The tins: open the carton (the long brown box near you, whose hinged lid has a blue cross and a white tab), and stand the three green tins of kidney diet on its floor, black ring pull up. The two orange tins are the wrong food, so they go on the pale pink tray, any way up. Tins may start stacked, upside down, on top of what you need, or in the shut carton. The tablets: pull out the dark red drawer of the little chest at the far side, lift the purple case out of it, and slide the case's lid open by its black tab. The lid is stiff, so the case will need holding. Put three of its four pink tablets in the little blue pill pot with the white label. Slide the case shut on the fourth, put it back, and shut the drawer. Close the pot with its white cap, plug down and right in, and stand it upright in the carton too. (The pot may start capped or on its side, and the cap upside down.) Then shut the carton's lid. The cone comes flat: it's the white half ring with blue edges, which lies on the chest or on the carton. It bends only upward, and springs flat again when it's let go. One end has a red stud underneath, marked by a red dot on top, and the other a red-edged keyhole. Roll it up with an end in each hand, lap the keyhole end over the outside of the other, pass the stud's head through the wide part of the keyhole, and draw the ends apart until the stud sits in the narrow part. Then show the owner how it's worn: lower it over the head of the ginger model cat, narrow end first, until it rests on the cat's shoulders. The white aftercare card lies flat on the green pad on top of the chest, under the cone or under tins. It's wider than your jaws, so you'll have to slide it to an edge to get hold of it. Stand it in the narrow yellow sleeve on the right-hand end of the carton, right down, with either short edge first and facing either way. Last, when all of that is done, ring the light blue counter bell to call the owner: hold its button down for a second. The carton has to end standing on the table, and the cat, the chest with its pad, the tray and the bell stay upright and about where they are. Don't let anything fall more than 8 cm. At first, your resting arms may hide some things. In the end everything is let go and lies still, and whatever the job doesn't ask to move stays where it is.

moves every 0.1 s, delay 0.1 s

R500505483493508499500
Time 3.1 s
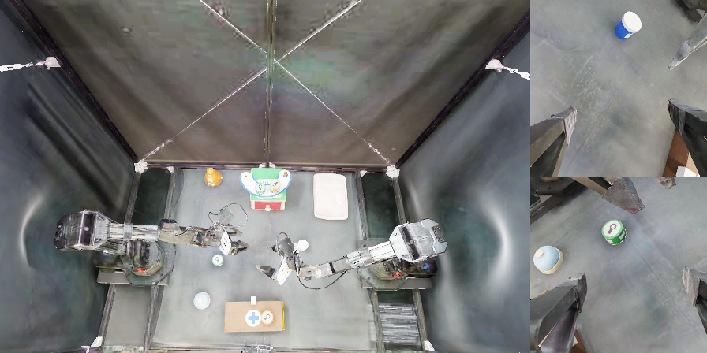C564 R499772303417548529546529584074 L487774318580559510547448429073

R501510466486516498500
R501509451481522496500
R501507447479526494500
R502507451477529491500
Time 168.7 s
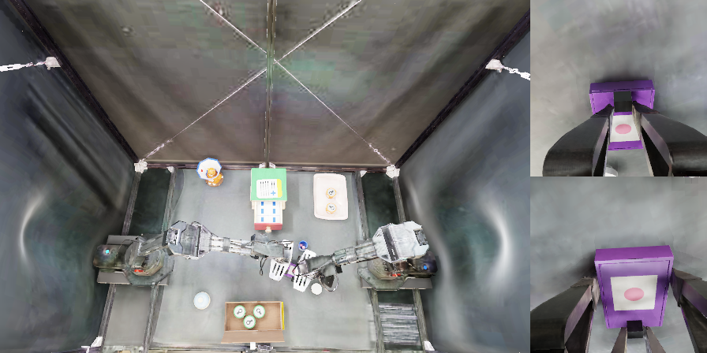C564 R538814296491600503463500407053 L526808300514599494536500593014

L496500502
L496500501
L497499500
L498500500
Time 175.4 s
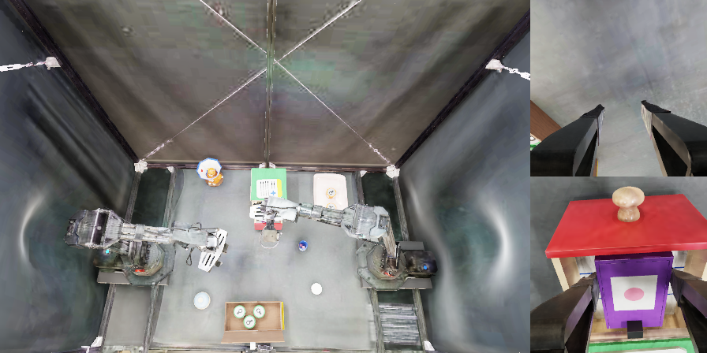C564 R509794346498599510400498500053 L465788304515599494537500593029

R501510499
R501509499
R500506499
R500504499
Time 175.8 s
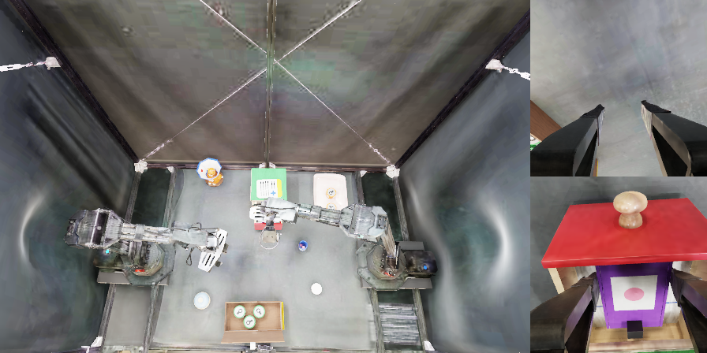C564 R509796346499600510400499500053 L465788304515599494537500593029

R500502499
hold
hold
hold
R500500500500499500514
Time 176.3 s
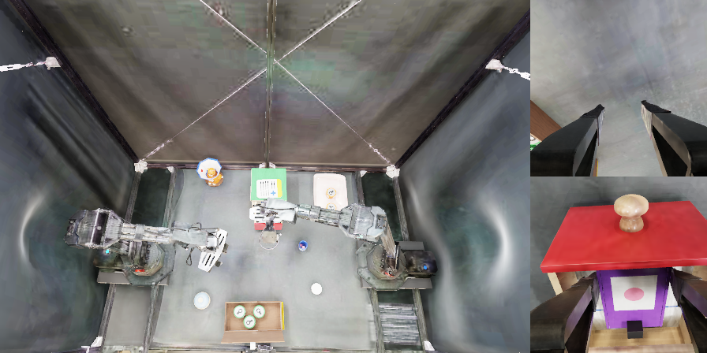C564 R509797346499600510400499500053 L465788304515599494537500593029

R500500500500499500511
R500500500500499500508
hold
hold
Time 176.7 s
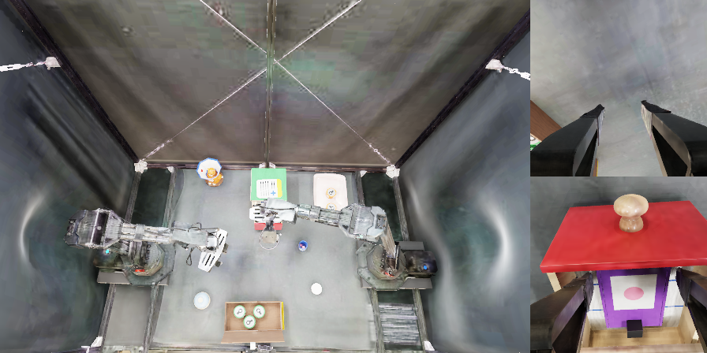C564 R509797346499600510400499500063 L465788304515599494537500593029

hold
R498479501501500501500
R496458501501500503500
R495457482504499503500
R494465462506499503500
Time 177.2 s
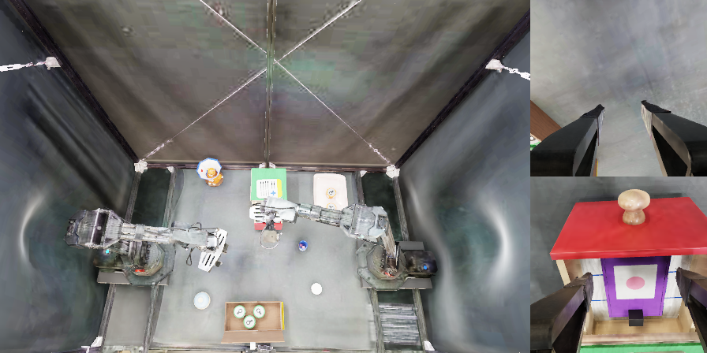C564 R510792346500599510400500500063 L465788304515599494537500593029

R495484446507499502460
R497498442508499500460
R499519464506499499460
R501536483503500499479
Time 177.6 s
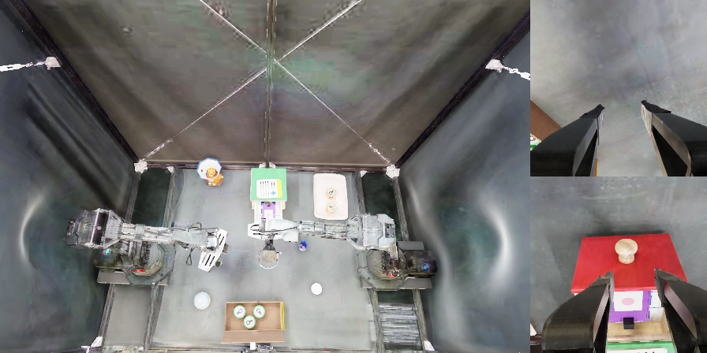C564 R508788328499598518400499498024 L465788304515599494537500593029

R503544503501502499492
R504546512500503499500
R500529525
R498513535501503501500
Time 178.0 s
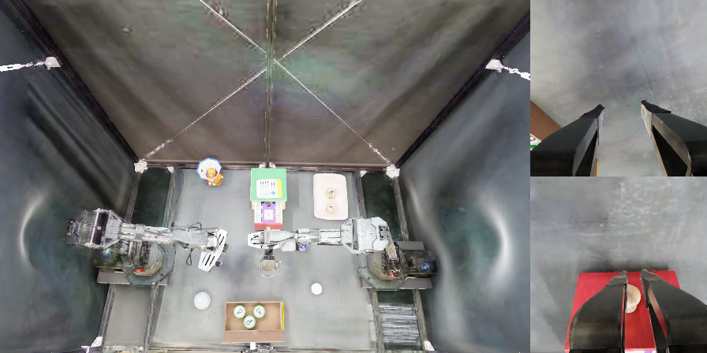C564 R508801326499598519400500498009 L465788304515599494537500593029

R499504541
R498499543
R498498545
R497497545
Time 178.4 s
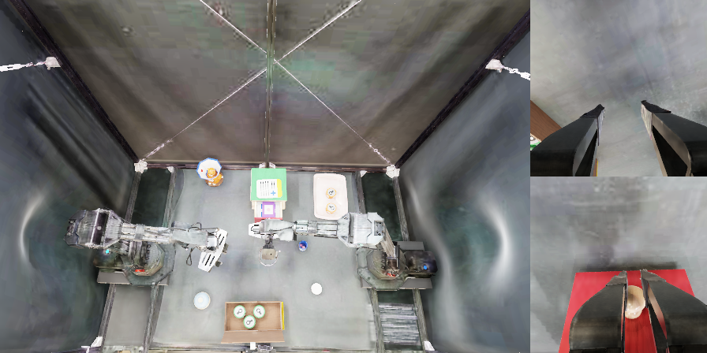C564 R508804338500598519400500499009 L465788304515599494537500593029

R498497543
R498496542
R498497534
R498496527
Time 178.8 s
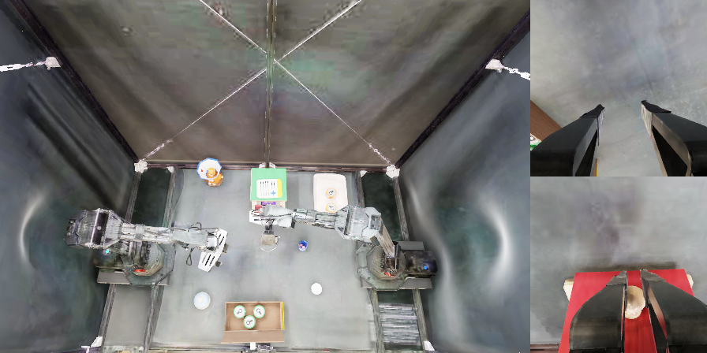C564 R508804351500598520400500499009 L465788304515599494537500593029

R500499518500501501500
R500500514500500500500
R499500510
R499498508
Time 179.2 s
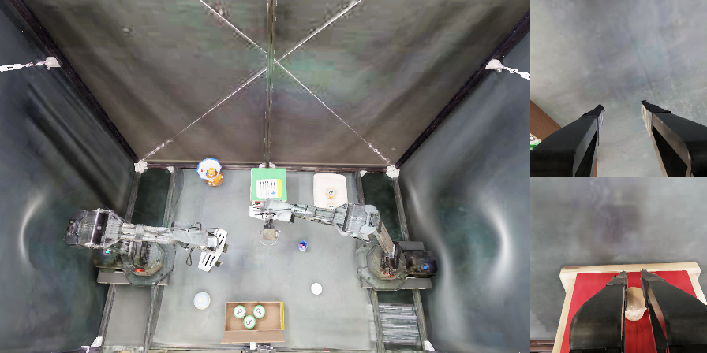C564 R509805355500598519400501498009 L465788304515599494537500593029

R498496508
R499496508
R498497507
R498497507
R498497506
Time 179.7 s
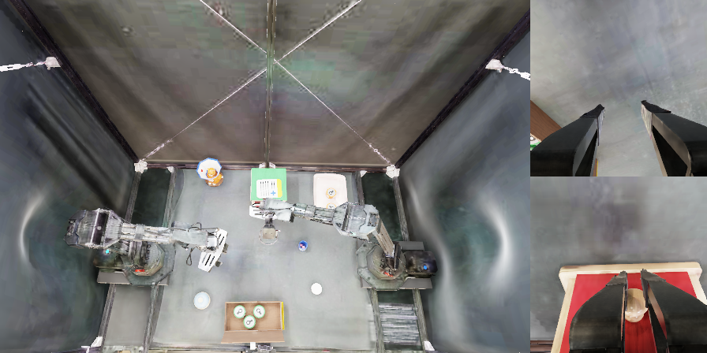C564 R509805356500598519400501499009 L465788304515599494537500593029

R499498504
R500498505
R500498505
R500497505
R500498504
R500498504
R500499504
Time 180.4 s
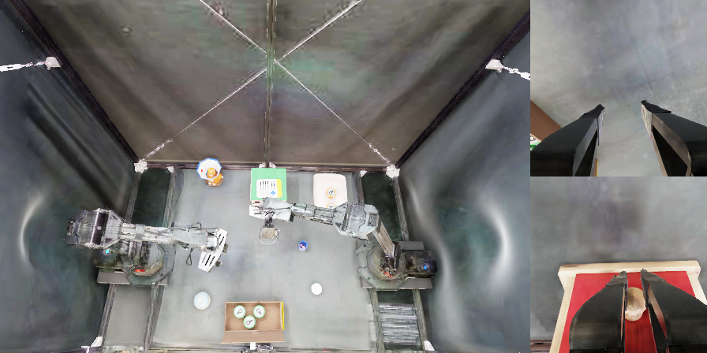C564 R508805356500598519400501499009 L465788304515599494537500593029

R501499503
R501499503
R502500503
R501499503
R502500502
R501500503
R501500503
R504498483499500499540
R507496464499499499540
R526493446495498499540
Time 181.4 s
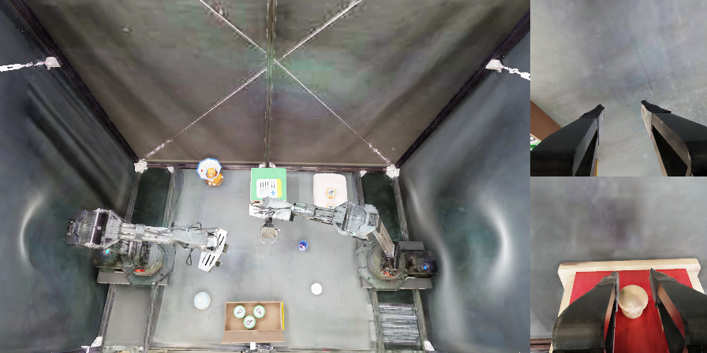C564 R509804356500598520400500500032 L465788304515599494537500593029

R542492434492496498532
R554492432490496498520
R561493436489497498508
R563496439488497498500
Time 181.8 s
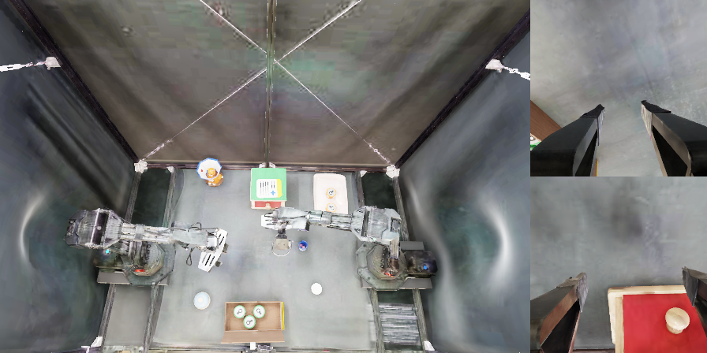C564 R523800341500599513400500498073 L465788304515599494537500593029

R563497441488497498500
R552501449490497497500
R543506457492497497500
R526515471494498498500
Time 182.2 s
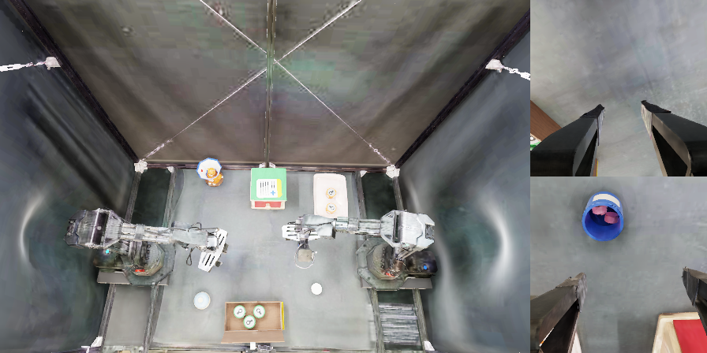C564 R540797327499600503400499497073 L465788304515599494537500593029

R513520483496499499500
R507518488498499498500
R507513488498499497500
R509512488498499495500
